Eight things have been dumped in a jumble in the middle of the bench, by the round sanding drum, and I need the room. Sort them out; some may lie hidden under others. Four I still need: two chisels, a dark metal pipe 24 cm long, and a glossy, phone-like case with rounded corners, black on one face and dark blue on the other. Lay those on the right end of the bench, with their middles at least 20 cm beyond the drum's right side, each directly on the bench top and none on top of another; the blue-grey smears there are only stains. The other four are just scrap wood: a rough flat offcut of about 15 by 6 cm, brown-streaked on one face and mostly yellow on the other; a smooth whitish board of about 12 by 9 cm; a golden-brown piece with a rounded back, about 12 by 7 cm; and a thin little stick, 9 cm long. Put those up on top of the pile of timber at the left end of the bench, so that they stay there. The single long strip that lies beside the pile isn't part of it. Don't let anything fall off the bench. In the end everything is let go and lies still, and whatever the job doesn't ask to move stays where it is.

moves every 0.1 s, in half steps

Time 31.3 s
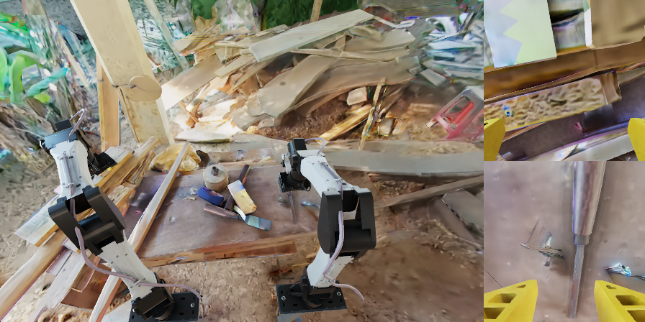C550 R543691369497597524599500512041 L368664366468592522559502581093

L643516520510512512500
L650528511502512509500
L650530513502512509500
L650530511502512509500
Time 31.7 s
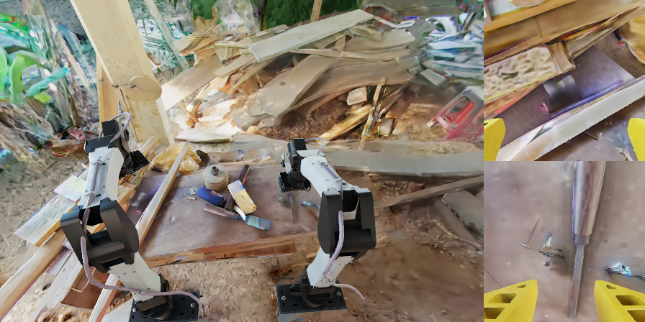C550 R543691369497597524599500512041 L395665370465588533569500573093

L649530509504510509500
L649528509504510509494
L647528507504508511494
L647528507504506511500
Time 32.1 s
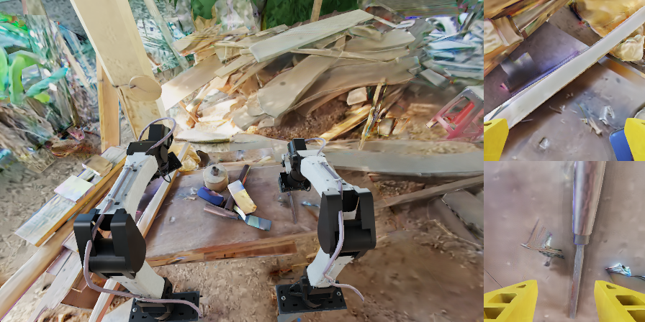C550 R543691369497597524599500512041 L423666372466585541577500563088

L645528508506506511500
L645528510506504511500
L645536510504502513500
L645542516504500513500
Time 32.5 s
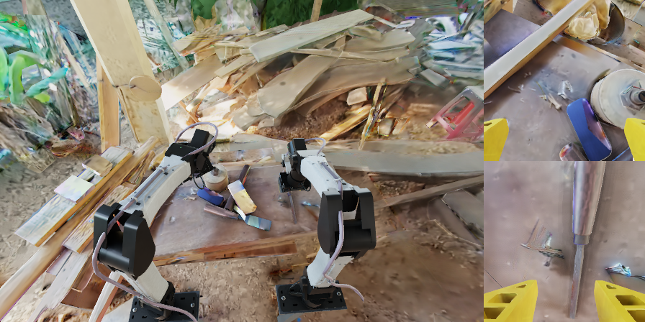C550 R543691369497597524599500512041 L451668373467581549583500555088

L649534521508500514500
L648530523510500512500
L649532521510498512500
L623568506503498517500
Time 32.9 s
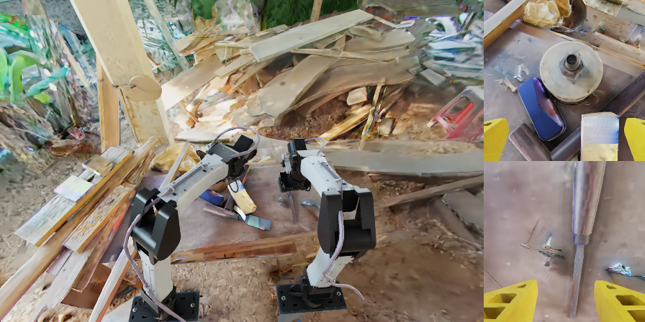C550 R543691369497597524599500512041 L474670375467578554586501551088

L599602492498496522500
L559618499503494519500
L534614516512494510500
L505580515510494510500
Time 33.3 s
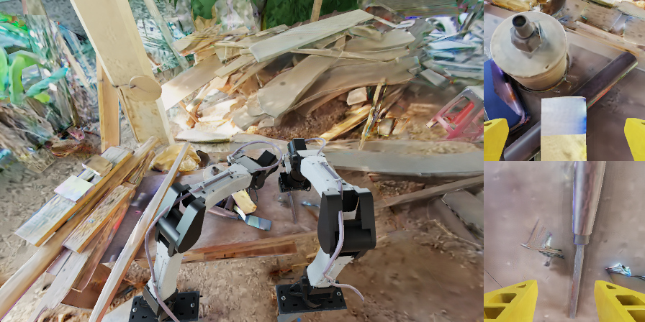C550 R543691369497597524599500512041 L490684377466573559586499550088

L488560500499494516500
L489548496495496515500
L491544494496498513500
L493544495494498513500
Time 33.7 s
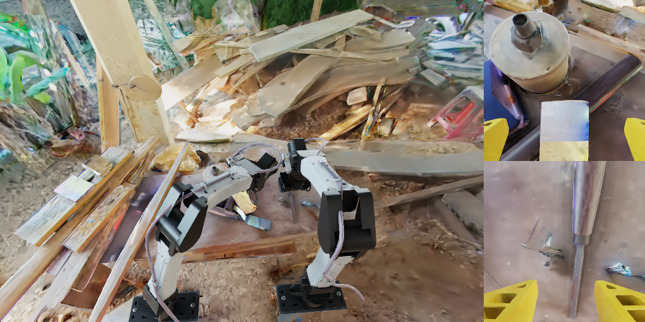C550 R543691369497597524599500512041 L489685377464572560586500552088

L493544493494498513500
L495536495494500511500
L497522493497500508500
L499508496
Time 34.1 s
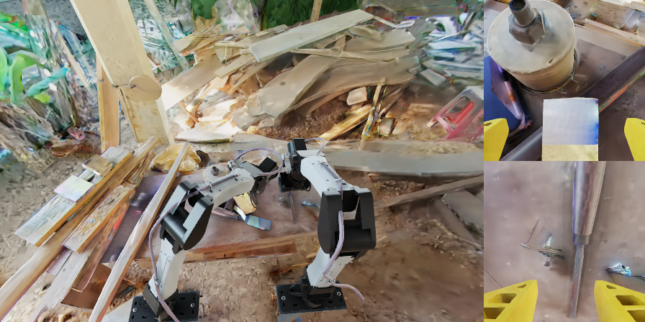C550 R543691369497597524599500512041 L488690377461572558585505552088

hold
hold
hold
hold
L499518496496502501500
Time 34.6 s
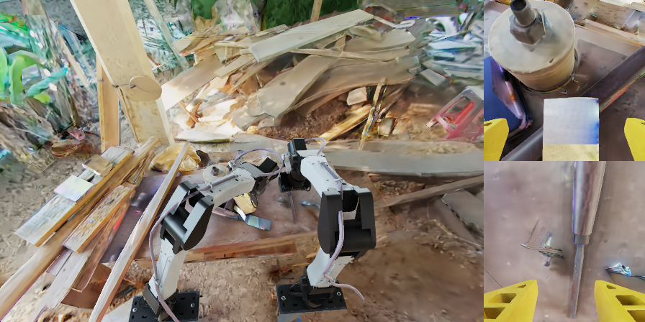C550 R543691369497597524599500512041 L488690376460571558585505552088

L496534491493502505500
L498550491491504504500
L503558494494504501500
L506552499496504497500
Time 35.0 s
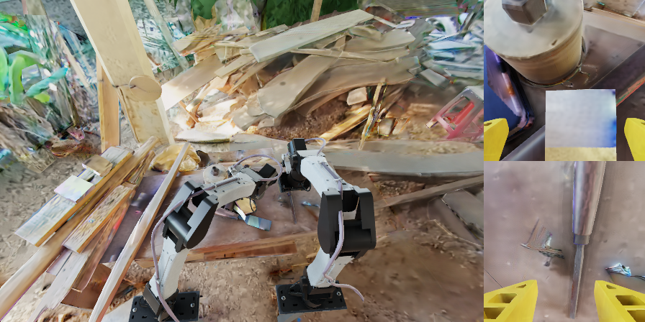C550 R543691369497597524599500512041 L487698375458572556585509552088

L508544501499504496500
L513530506501504494500
L517520509501504492500
L513510506501504494500
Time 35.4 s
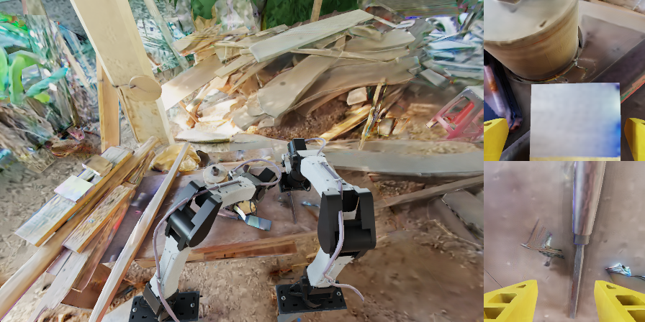C550 R543691369497597524599500512041 L488703376460571557585506552088

L509506504499504496500
L508504501
L510502502499504496500
L510502502499504496500
L508502501
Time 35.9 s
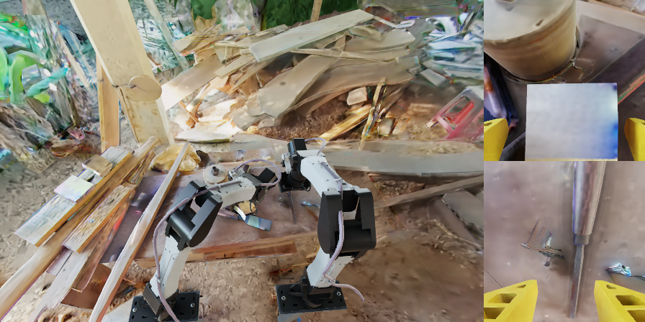C550 R543691369497597524599500512041 L488703376460571558585505552088

L506502499
L506500499
L504498501
L504498501
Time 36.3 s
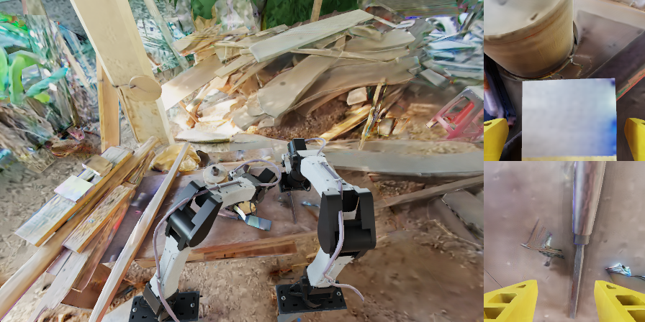C550 R543691369497597524599500512041 L489704376462572557586506551088

L502496500
L502496502
L500496502
L500496502
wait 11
L500498500500500500460
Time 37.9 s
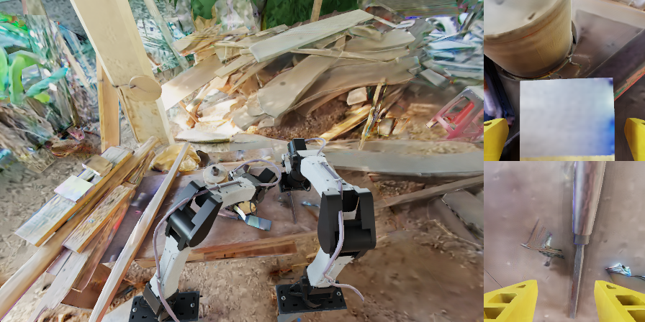C550 R543691369497597524599500512041 L489704376462572558586505550078

L500498500500500500460
L500498500500500500460
L500498500500500500460
L502498500500500500460
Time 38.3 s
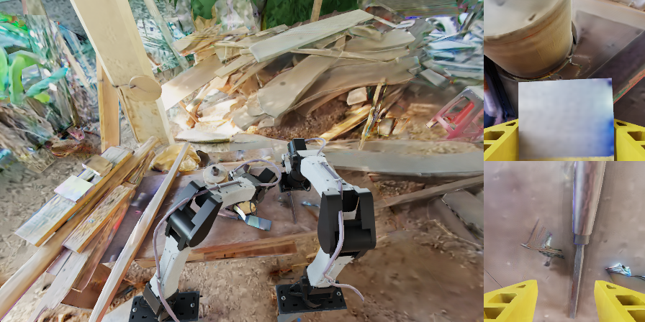C550 R543691369497597524599500512041 L489704376462572558586505550056

L502498500500500500460
L512474512505500497490
L522452522508500491490
L529398542515498484490
L532352559522496480490
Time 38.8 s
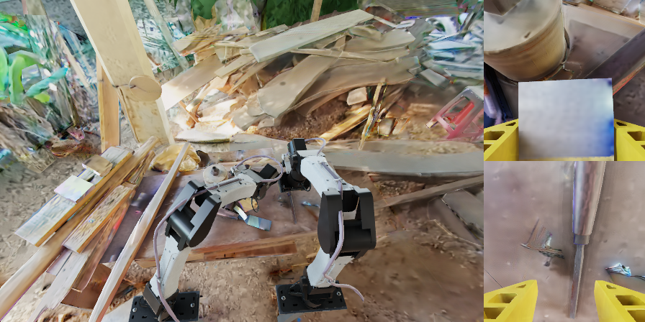C550 R543691369497597524599500512041 L491698378463572558586503550056

L460354527510488488490
L386372491498480498490
L327414466489474502490
L313452458489474502490
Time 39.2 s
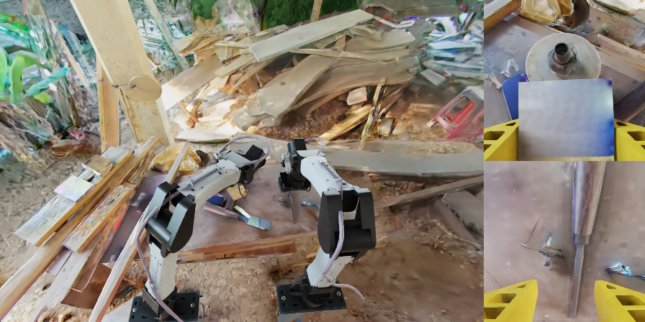C550 R543691369497597524599500512041 L474679377459574554581502559056

L323482455488478500490
L336492462491482496490
L343488471497484493490
L344482474499484494490
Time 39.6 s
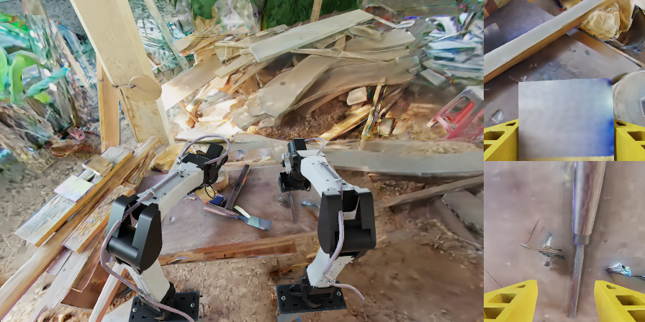C550 R543691369497597524599500512041 L445677370454577545572502570056

L345482472497486493490
L345486472495486493490
L347490470493488493490
L349490472493488493490
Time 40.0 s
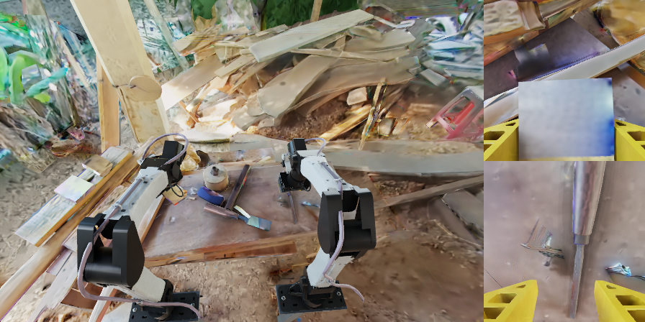C550 R543691369497597524599500512041 L417674365451579538561500579056

L350490473493492493490
L350490473493492493490
L352490475493494493490
L353482483496496491490
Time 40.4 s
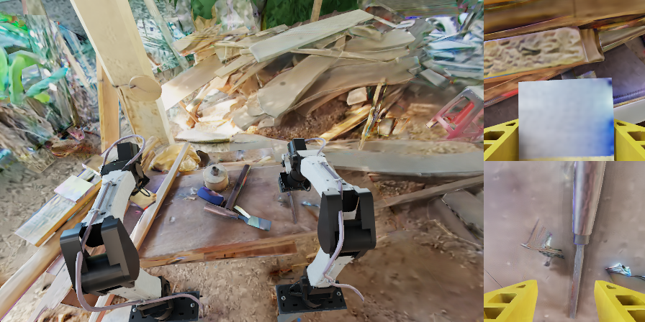C550 R543691369497597524599500512041 L390674358451582529551501586056

L350476495499498492490
L346480496499500492490
L347486494498500491490
L345486494497500493490
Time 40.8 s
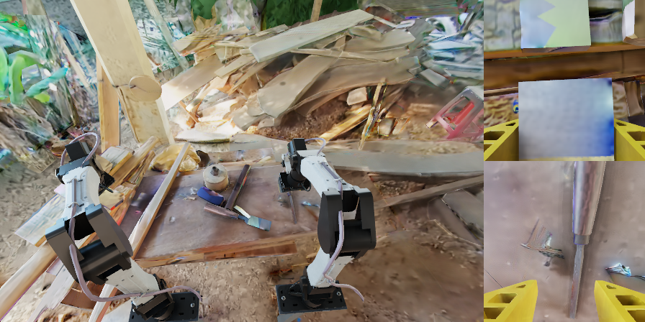C550 R543691369497597524599500512041 L363670355452584524545500589056

L342484498499500496490
L338482497501500496490
L332484494502500498490
L329486491504500499490
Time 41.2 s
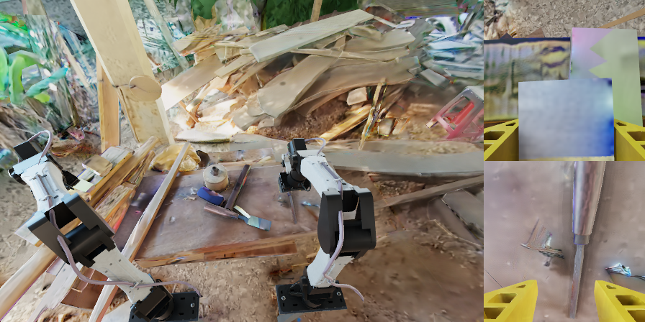C550 R543691369497597524599500512041 L335668352452585520540500592056

L341514489503502496490
L352542487499502494490
L437588476490506478490
L510620467482508466490
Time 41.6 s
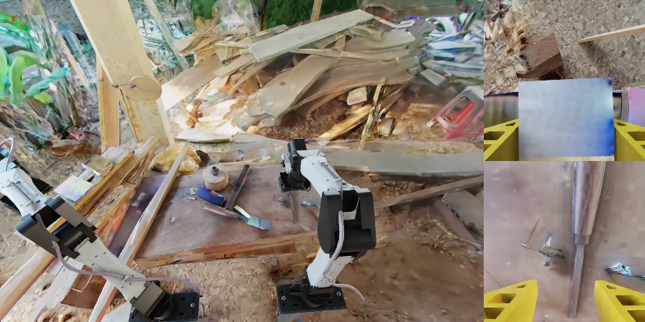C550 R543691369497597524599500512041 L315673347455588516537502593056

L525592486490508478490
L501560506501506494490
R453508502500494502500 L480520519509504506490
R406516501498488502500 L483502517509504508490
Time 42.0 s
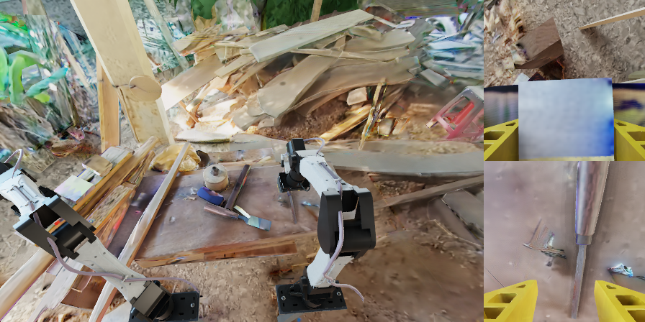C550 R539691369496597524599500515041 L316685346460591514540503592056

R356524508497500506500 L490498512508502503490
R334530518498520510500 L499502508
R328526532501546514500 L501500504
R328520538505564519500 L501502504
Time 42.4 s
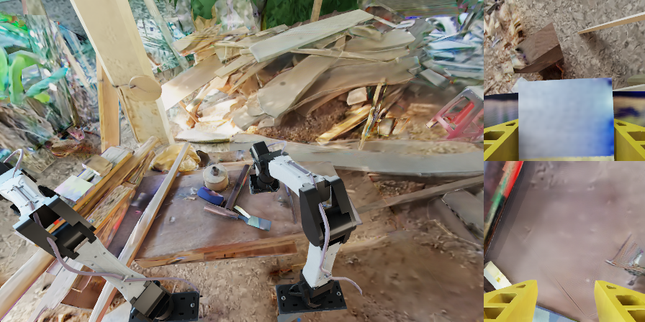C550 R515695370492597522599504515041 L315685346459590515540503592056

R352518540504588521500 L501500504
R375516538504604523500 L501500504
R429512530503584517500 L499500504
R472506519502556509500 L499500504
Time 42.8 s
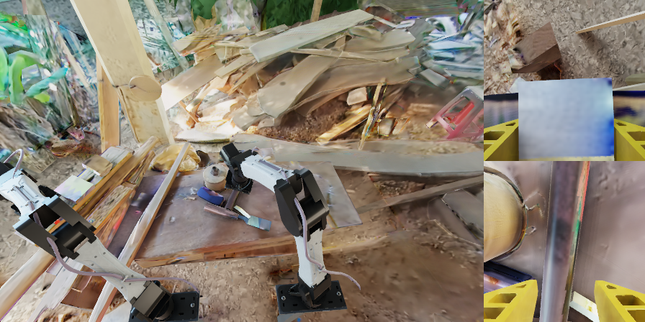C550 R492698374492596526596515477041 L316685347460590516540501591056

R497502516504532503500
R501502514504518501500
R500504510502510498500
R500504510502506498500
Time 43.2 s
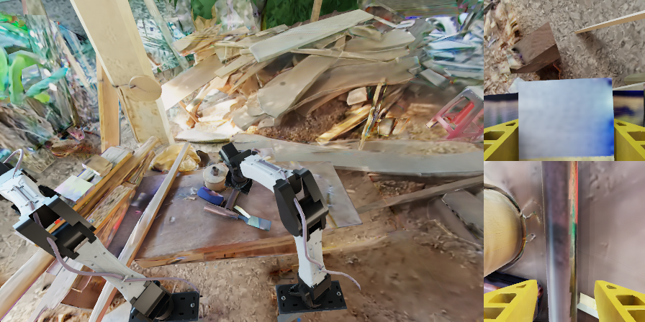C550 R492697375493596527592517465041 L316685347460590517541501591056

R498504510
R499504506
R497502504
hold
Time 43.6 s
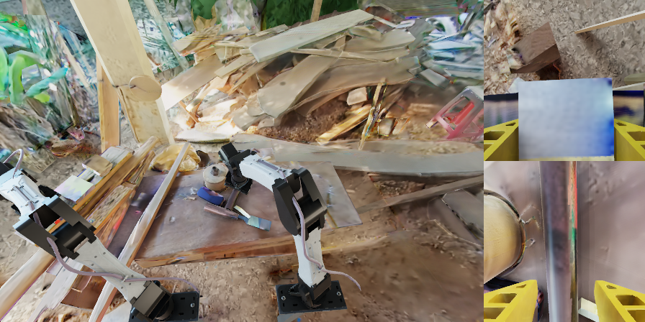C550 R492698376494596528592516463041 L316685347460590517541501591056

hold
hold
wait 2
R498512498498498498500 L502506498
R496526497496496497500 L505514495498500498490
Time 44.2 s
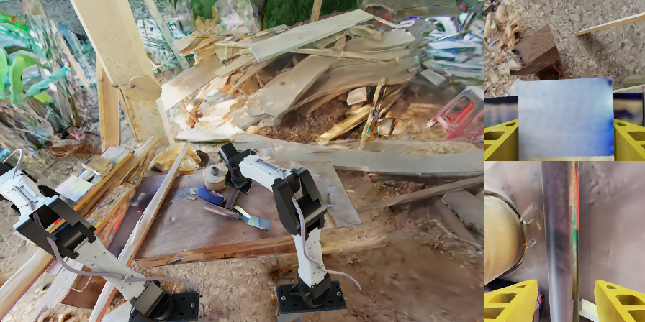C550 R492699376494596528592516464041 L315685348459590518541501591056

R495540495494496497500 L507514495
R498550491492494497500 L505508497498500500490
R498552489494494497500 L502506498498500500516
R498552487494496497500 L502502498498500500516
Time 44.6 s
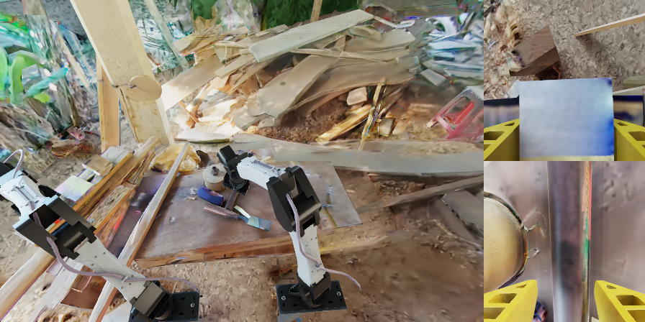C550 R489703379494595529592517465041 L315685348459589518541500591064

R501552484494496497500 L489466506503500507514
R503550482492498497500 L477428514510500514500
R506544481492498497500 L512400492506500509500
R506540481492498497500 L557398464498500498500
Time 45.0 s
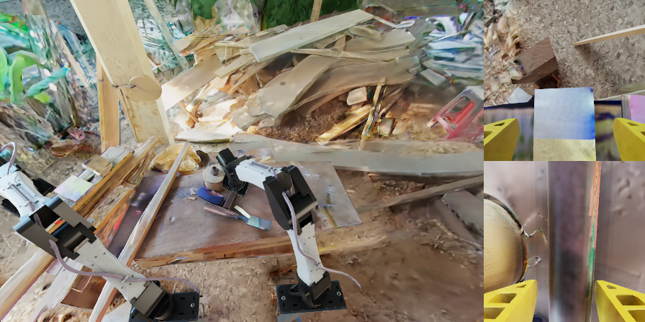C550 R488707380493595531592518465041 L315676348456588520541500591071

R506532481494498497500 L595428438494500491500
R506526481494498497500 L604440434497500495500
R508524479492498497500 L576466451
R510524479492498497500 L537490476
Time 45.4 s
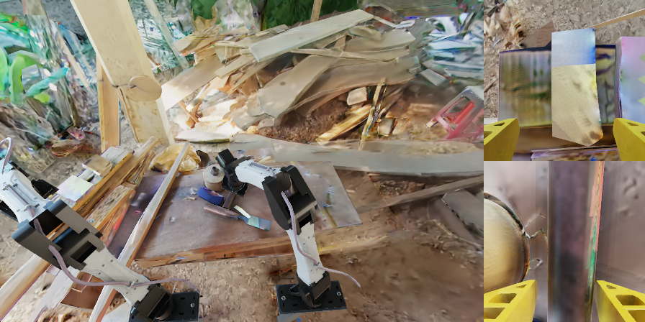C550 R488708380493595531592519465041 L329665339458589519541500591071

R510524479492498497500 L512510492
R510524477492498497500 L507520495495500495500
R508518481492498497500 L505516495
R504510489 L505516495
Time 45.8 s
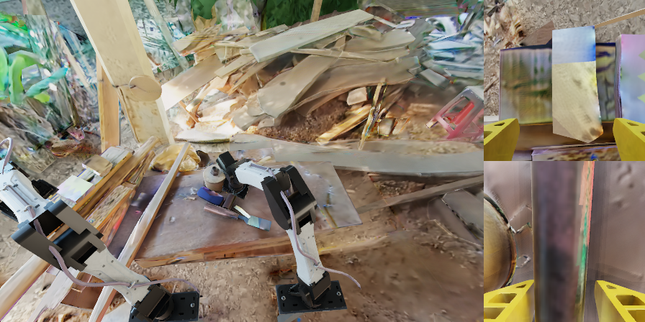C550 R489710378494595529592517465041 L329665338458589518541500591071

R501504494 L505514495
R501504494 L505510497
R501502494 L502504498
R501502496
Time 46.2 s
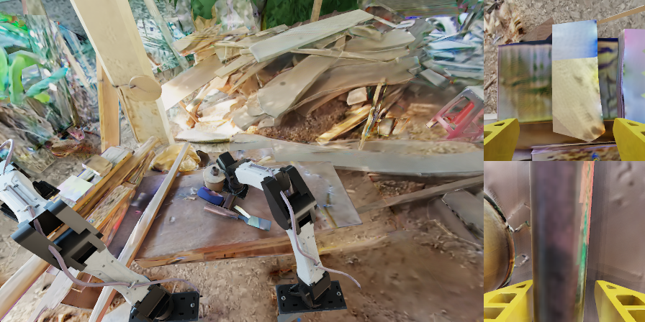C550 R489711378494596529592516465041 L330666338459590518541500591071

R501502496
hold
hold
hold
hold
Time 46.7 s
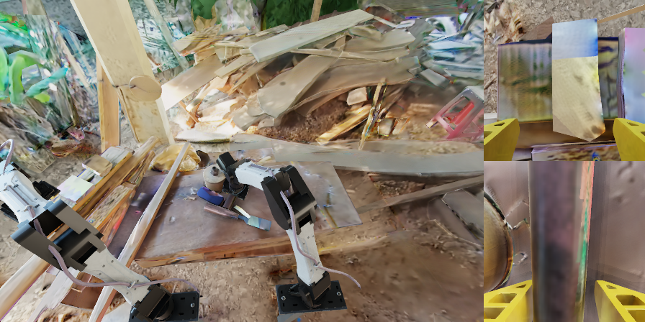C550 R489711377494596528593516466041 L330666338460590517541501591071

R500500500500500500460
R500500500500500500460
R502500500502502500468
R502500500502502500468
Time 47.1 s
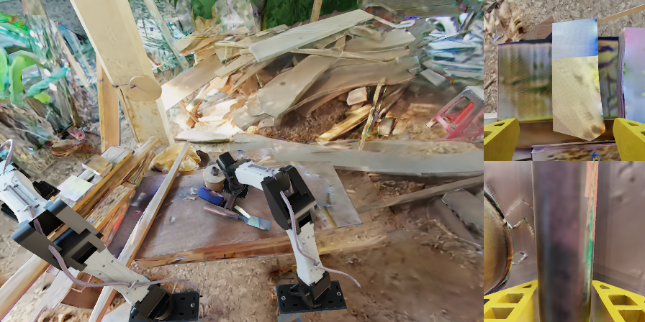C550 R489711377494596528593516466033 L330666338460590517541501591071

R502500500500502500468
R499474514506502503490 L547512500497504495500
R495450528511504508490 L595522501494510491500
R516402544515504509490 L638520511493514493500
R536356557518506511490 L651500521499516504500
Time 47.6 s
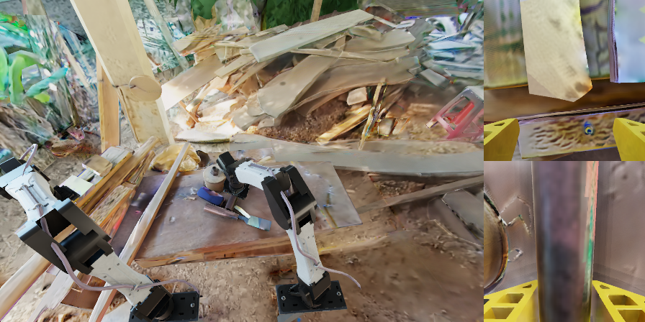C550 R491710376496597525593513466033 L347673338468594515548502588071

R594350540515502507490 L650492523502512509500
R641352520514498501490 L647498519501508508500
R669380498511488496490 L645508518499506508500
R675422479507478493490 L643514516499506506500
